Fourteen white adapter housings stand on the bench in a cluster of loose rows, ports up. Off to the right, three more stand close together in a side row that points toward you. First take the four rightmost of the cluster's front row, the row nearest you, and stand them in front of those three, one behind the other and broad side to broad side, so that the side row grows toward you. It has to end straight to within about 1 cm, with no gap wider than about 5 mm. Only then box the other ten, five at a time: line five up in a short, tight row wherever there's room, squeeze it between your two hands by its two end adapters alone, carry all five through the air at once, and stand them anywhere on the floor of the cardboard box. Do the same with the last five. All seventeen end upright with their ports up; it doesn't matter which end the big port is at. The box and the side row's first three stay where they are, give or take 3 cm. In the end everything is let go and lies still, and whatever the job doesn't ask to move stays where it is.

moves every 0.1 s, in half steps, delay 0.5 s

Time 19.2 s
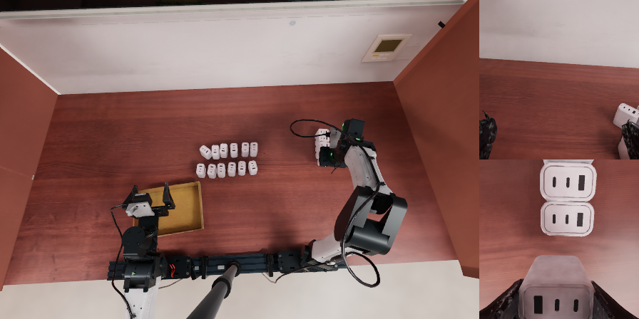C569 R582710329502597524600500492043 L430683298490510599599498510093

R498496501
hold
R499496503
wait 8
R502512508
R507528512
R507546514
R506566508492500502490
R504570500488500504490
R503562496488500504490
R502548495490500503490
R503540492492502502490
R502532490492502502490
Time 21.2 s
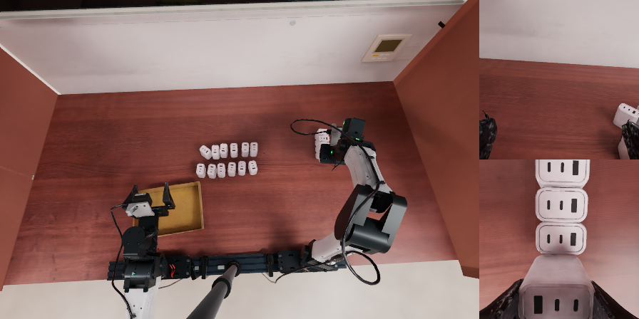C569 R584711333504596529600499491043 L430683298490510599599498510093

R501528488492500502490
R501528488492500502490
R501528488492500502490
R501528488492500502490
R501524488492500502490
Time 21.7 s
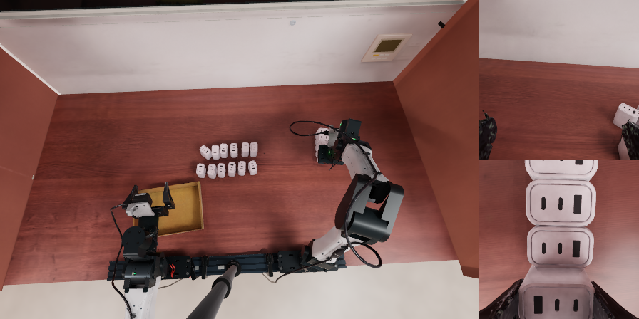C569 R584717335503596528600499491043 L430683298490510599599498510093

R500514491495500503518
R500506496498500501518
R500504496498500501512
R498502496
hold
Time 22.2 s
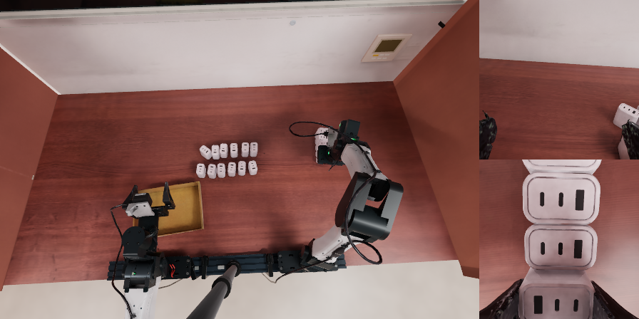C569 R584719334503597526600500491043 L430683298490510599599498510093

hold
R502446508505500497500
R504390516512500496500
R489348522518486495500
R472320533526474493500
R425376512520440494500
R380440495511410499500
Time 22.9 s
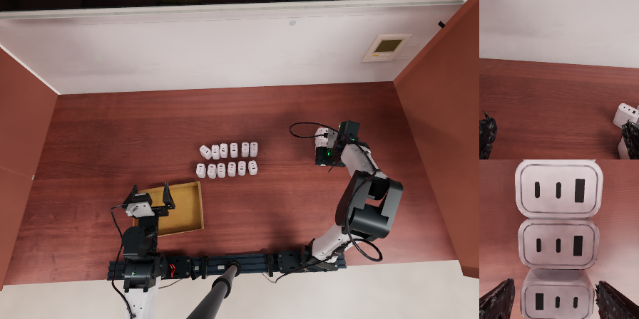C569 R584721333502597524600500491059 L430683298490510599599498510093

R349478487504386500500
R341488477503378501500
R341488486505376502500
R342486495506374503500
R341486493505374504505
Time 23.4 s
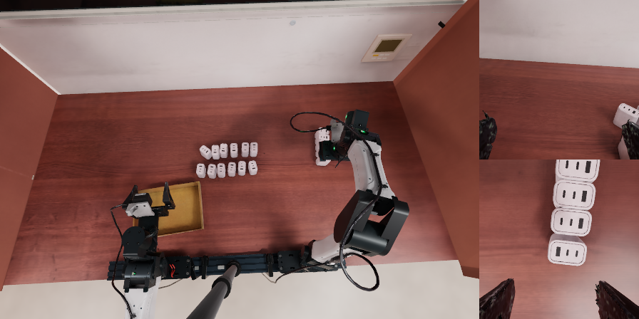C569 R579701331500597525600498506059 L430683298490510599599498510093

R342486495507374505505
R341484493508378507500
R339482490508380507500
R362498496509394509500
R386514499507408510500
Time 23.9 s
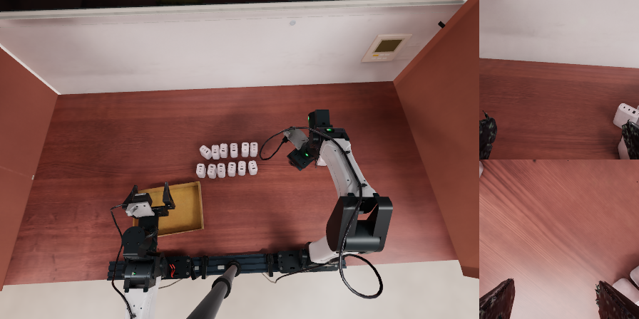C569 R549702328484598514568500574060 L430683298490510599599498510093

R433528497504440507500
R461534495503466505500
R477522499503482505500
R482520496500490504500
R483514493498492505500
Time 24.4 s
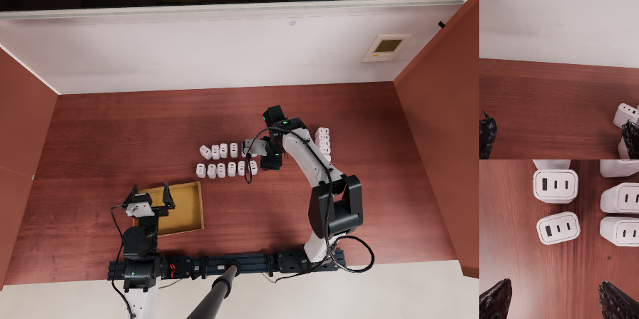C569 R520704325478597498499502600064 L430683298490510599599498510093

R483510493498494505500
R483504493498496505500
R483502493498496505500
R485502492
R485502492
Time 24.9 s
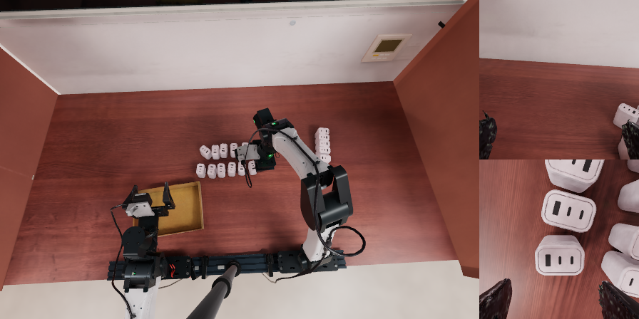C569 R515710325478597495480501598064 L430683298490510599599498510093

R486502494
R489500497
R495500498
hold
hold
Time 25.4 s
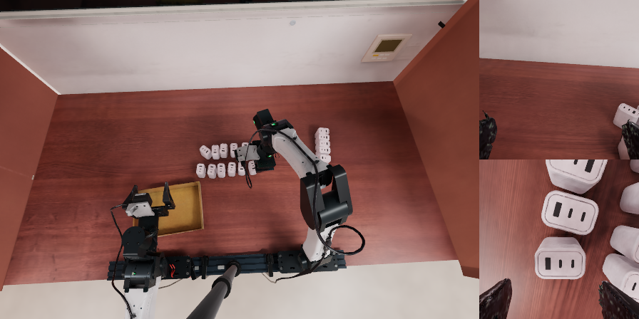C569 R515711325477597494480501598064 L430683298490510599599498510093

hold
R499516503
R497534506502502499500
R498550501
R503554496
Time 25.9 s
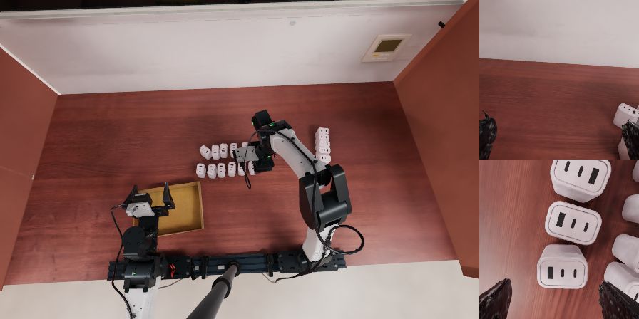C569 R513711324476597493478501598064 L430683298490510599599498510093

R504540495495502496500
R504524498
R503512501
R503504501
R504502500
R504502500
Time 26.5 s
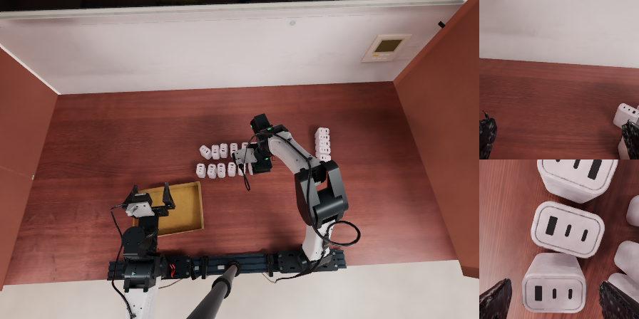C569 R512719326475597494478500598064 L430683298490510599599498510093

R504502500
R504502500
R504502500501502497466
R504502500501502497466
R503500501499502498484
R503500501500502500488
R503500501502502499488
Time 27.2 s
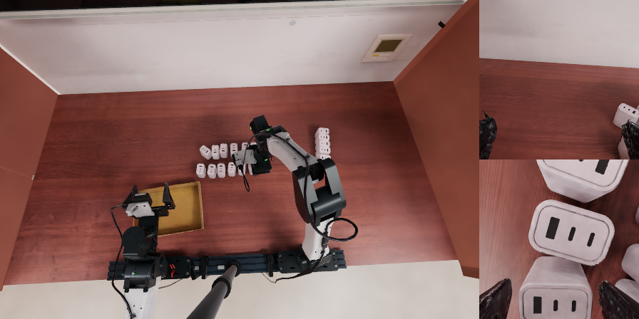C569 R512721325475597493478501597064 L430683298490510599599498510093

R503500501500502500488
R500448509507502501490
R496396518514502504490
R508352516516502505490
R512316527523502509490
R544356520518534509490
R570412513514566509490
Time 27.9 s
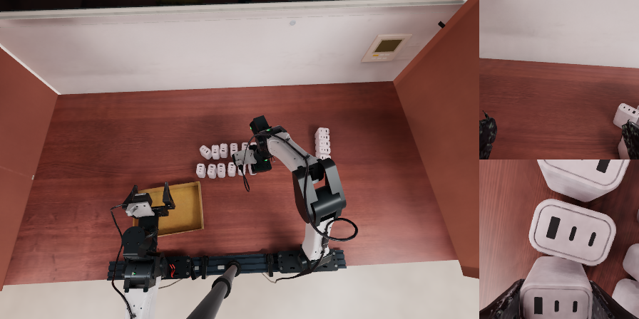C569 R512721325476597493478501598043 L430683298490510599599498510093

R606458501505592506490
R621480493500604504490
R626482495500608504490
R629480496501610506490
R629480496503610505490
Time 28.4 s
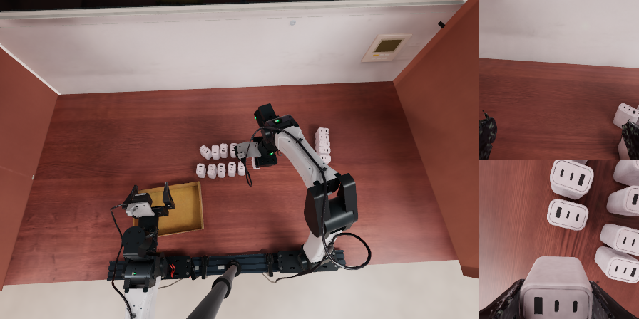C569 R517700325475597499486498599043 L430683298490510599599498510093

R629480496503610505490
R629480496505610504490
R631482495505612504490
R634496493502610504490
R638508491497610504490
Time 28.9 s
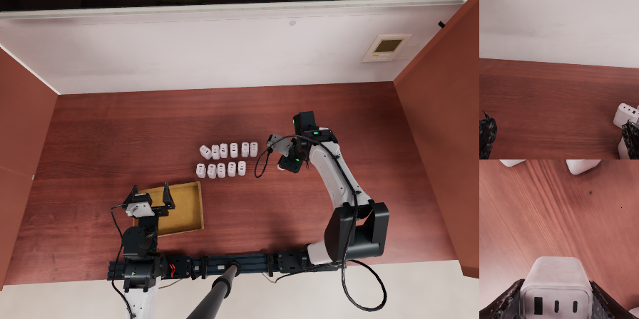C569 R542699323479597515551498586043 L430683298490510599599498510093

R611524492499592503490
R581538496499574503490
R543544496497544504490
R523540497497526504490
R512528498498512501490
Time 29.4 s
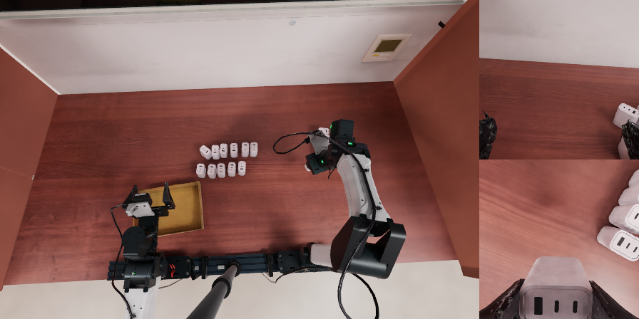C569 R569699321493597525595499530043 L430683298490510599599498510093

R511520499500506500490
R511512499
R510506502
R510502502
R510498502
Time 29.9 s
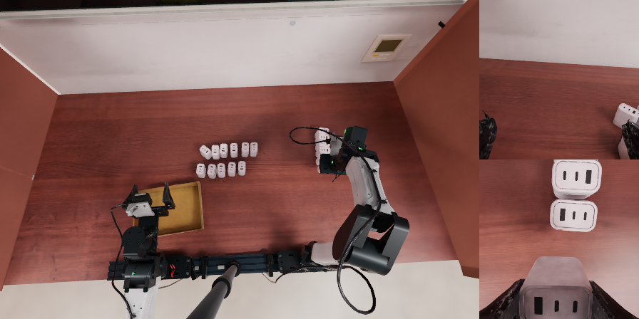C569 R580707321501597525600500494043 L430683298490510599599498510093

R510498502
R510498502
R507498501
R504498500
hold
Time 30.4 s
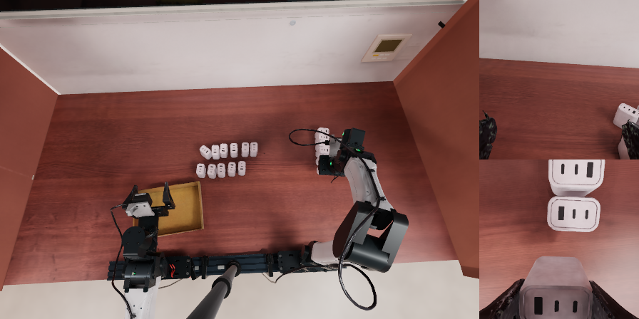C569 R580710321502597524600500493043 L430683298490510599599498510093

hold
hold
hold
R504514512
R507530521
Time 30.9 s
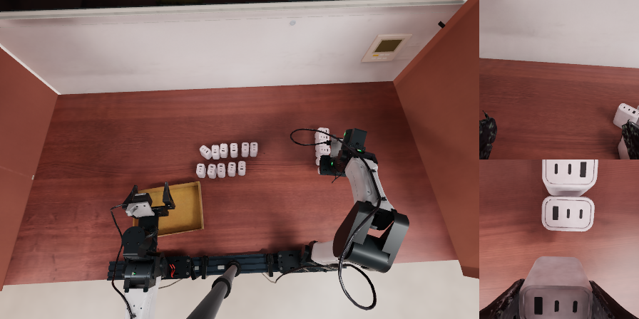C569 R582710321502597525600500491043 L430683298490510599599498510093

R509544525
R508548528
R509538525
R508528523
R507512521
R506502520
R505496518
R505496518
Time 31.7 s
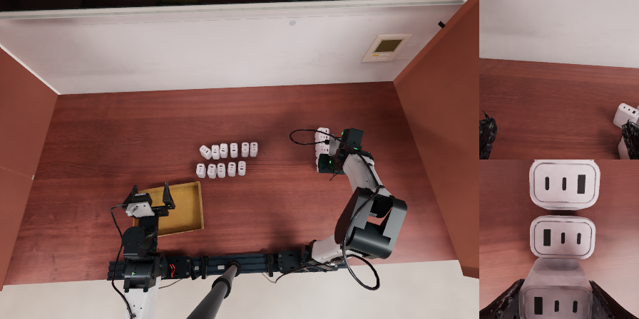C569 R583718325502597524600500491043 L430683298490510599599498510093

R505496518
R505496518
R505496518
R505496518
R504496516
R504496516
R504496516
R506496515
R505496513504498498518
R505496513504498498518
R504494512502498499512
R502492508
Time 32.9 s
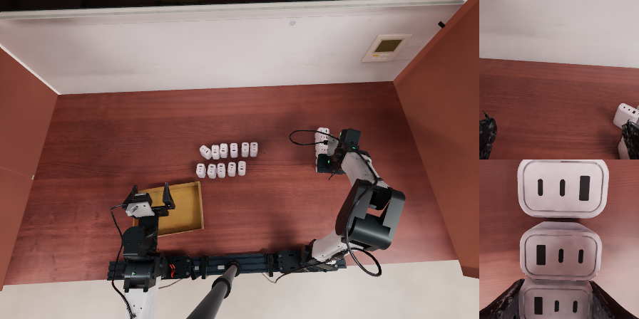C569 R583721326502597523600501491043 L430683298490510599599498510093

R500492504
hold
R499456498502498499500
R499412498506498499500
R480374504510488497500
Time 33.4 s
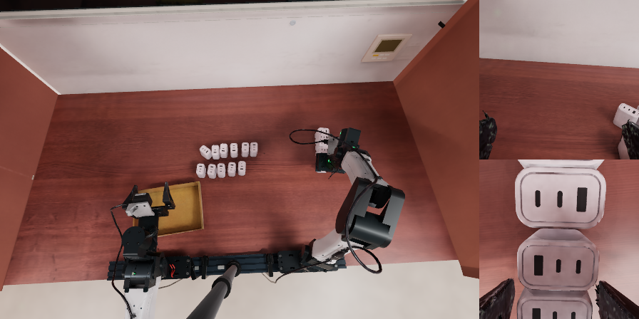C569 R584721328502597525600500491059 L430683298490510599599498510093

R460350510513478495500
R409402498510448497500
R360462488504422500500
R332498477499404503505
R325510468495400503505
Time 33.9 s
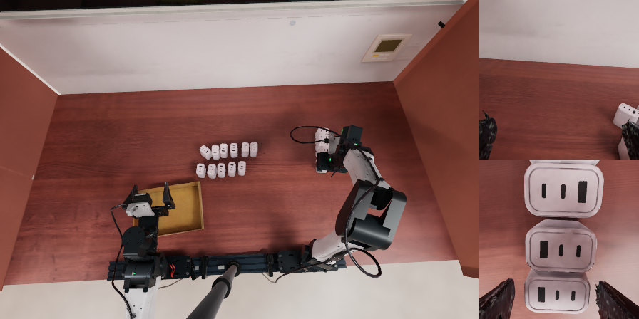C569 R583715326501598521600501493059 L430683298490510599599498510093

R325508477495398503505
R325508486496398505500
R329506488497398504500
R329504488498398505500
R329502484498400505505
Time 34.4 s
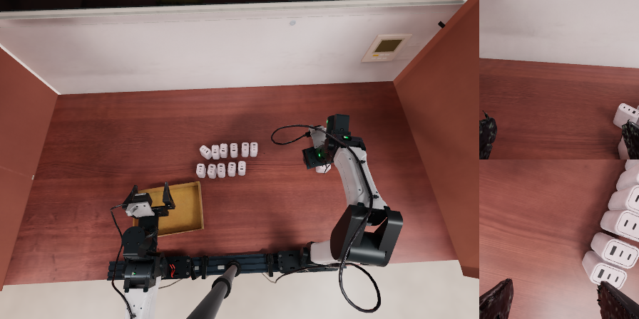C569 R563701327494597524595498532063 L430683298490510599599498510093

R328502482498402505505
R351518488500416504500
R376532493501426506500
R428538492498454505500
R462536493498474505500
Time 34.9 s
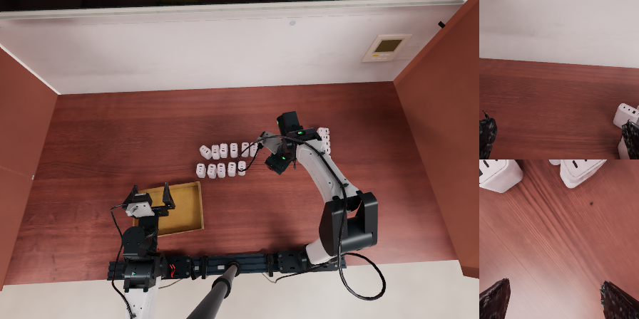C569 R528702325481598512553500585067 L430683298490510599599498510093

R479524495500486504500
R484522490497492504500
R487524484495494503500
R487524484495496503500
R490520481495496503500
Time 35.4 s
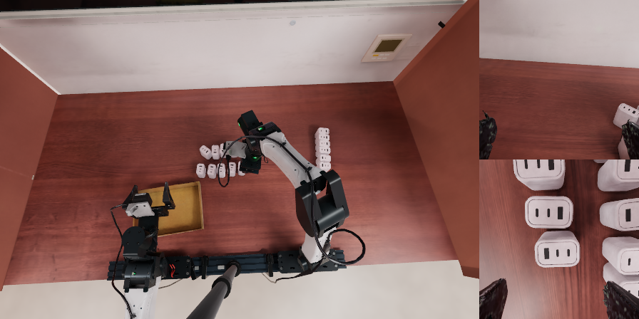C569 R505707325478597502509500600070 L430683298490510599599498510093

R491520478492496502500
R491520475491496500500
R491520475491496500500
R491518475492496502500
R493516479492498502500
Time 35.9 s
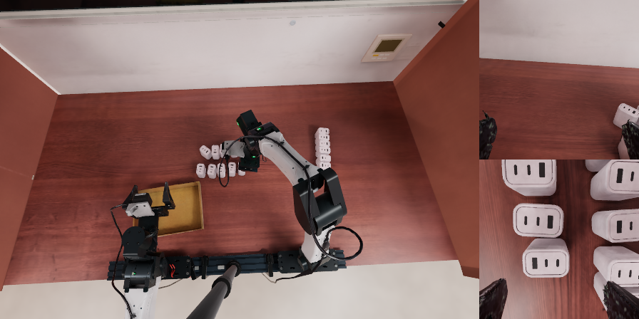C569 R503709327476597504506497600070 L430683298490510599599498510093

R495508487
R495504496
R498502496
hold
hold
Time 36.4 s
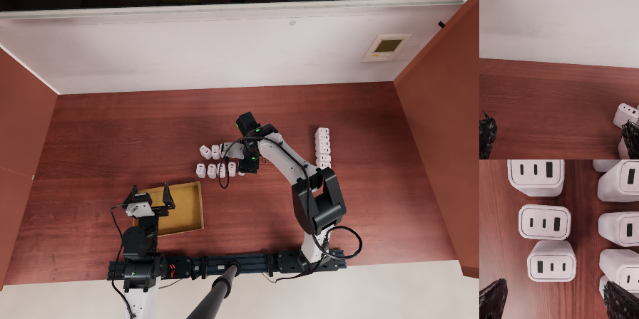C569 R503710326476597502505499600070 L430683298490510599599498510093

hold
hold
R499516503
R499534503
R500548500
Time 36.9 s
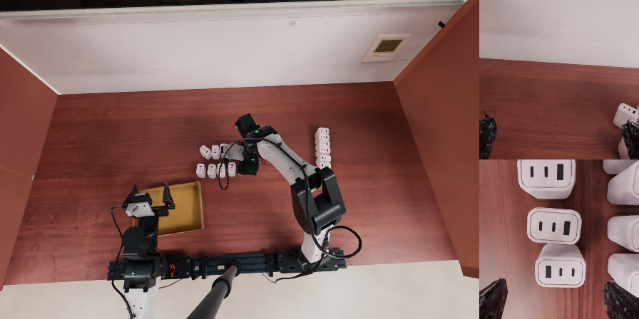C569 R502711324475597500504501600070 L430683298490510599599498510093

R501554497
R502538499
R502524499
R500510500
R500504500
hold
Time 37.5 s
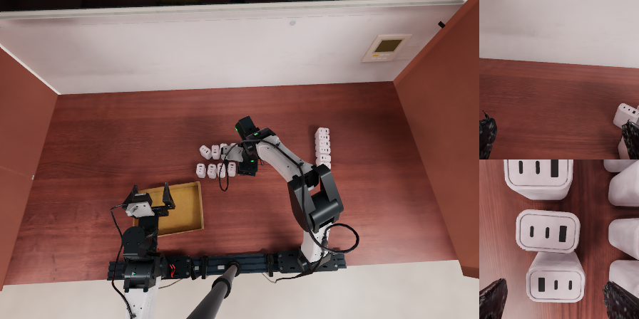C569 R502717325475597501504500600070 L430683298490510599599498510093

hold
hold
hold
R502502499502502499460
R503502501502502499460
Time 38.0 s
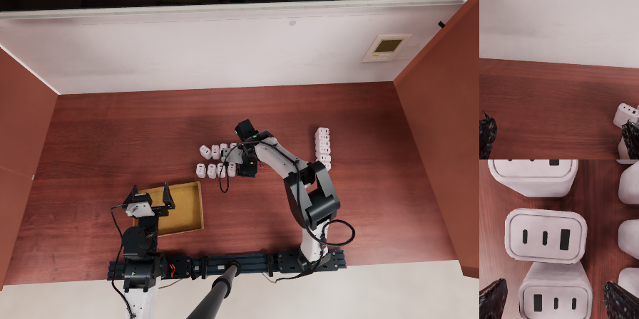C569 R502721325475597500504501600070 L430683298490510599599498510093

R503500501499502498480
R503498501499502498488
R503498501499500498488
R503498501499500498488
R497442511508500503490
R492384520514500506490
R510340519517508507490
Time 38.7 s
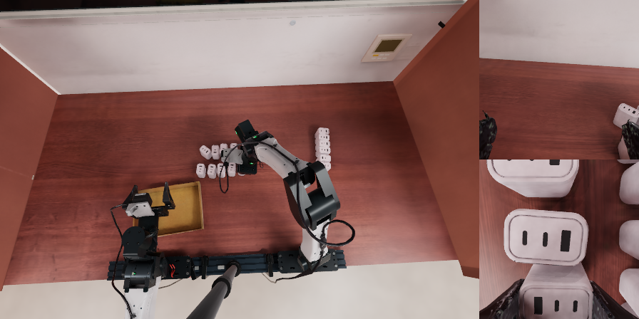C569 R502721325475597501505501600043 L430683298490510599599498510093

R522310525523514510490
R575360513521546509490
R622424504514576506490
R663476489504598503490
R672494487499606503490
R669490486501606502490
R670484488505606502490
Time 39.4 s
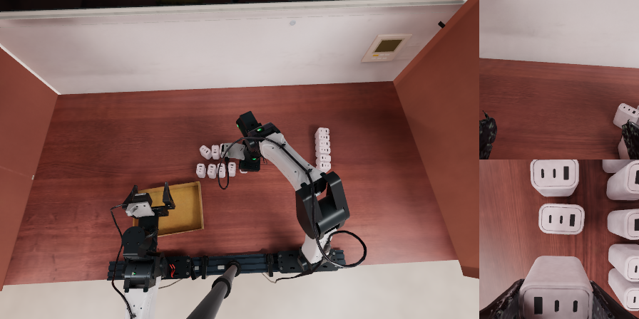C569 R504703323475597502509500600043 L430683298490510599599498510093

R667484487507606501490
R669486486507604501490
R670488483504602500490
R671488482506600499490
R641516485502584499490
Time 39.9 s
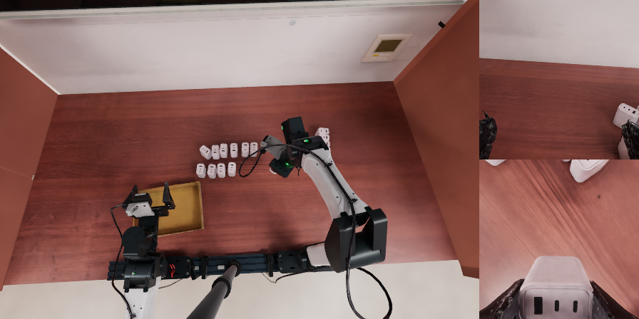C569 R536699319481597517566500576043 L430683298490510599599498510093

R611544487499570498490
R562554490496542500490
R533554490494524501490
R517534493497512499490
R514520497501508497490
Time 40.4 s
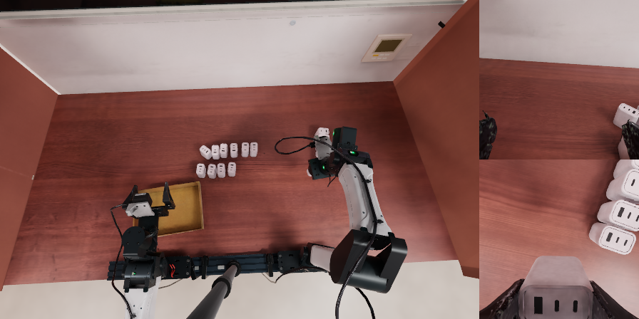C569 R570699316496597526599500516043 L430683298490510599599498510093

R513512500
R512508498
R512506498
R512502498
R512500498
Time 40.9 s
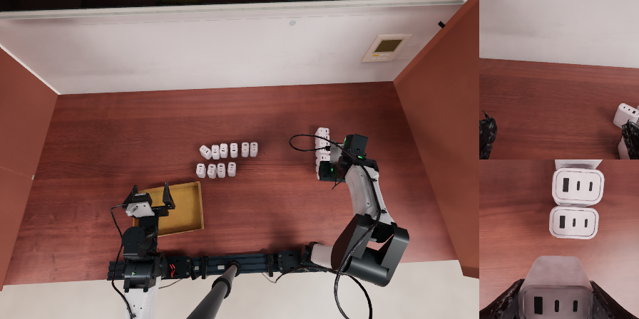C569 R579708315501597524600501493043 L430683298490510599599498510093

R512500498
R512500498
R511500499
R507498501
R504498500
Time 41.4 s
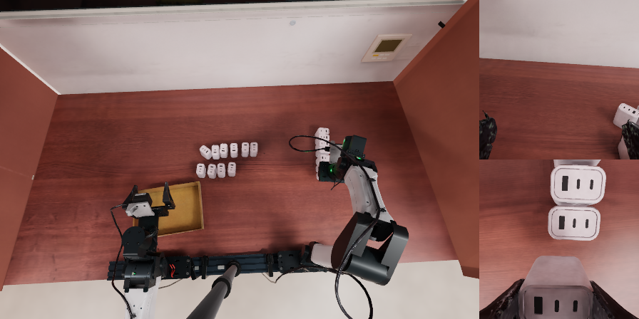C569 R579710315501597524600501492043 L430683298490510599599498510093

hold
hold
hold
hold
R504514507
R506528515
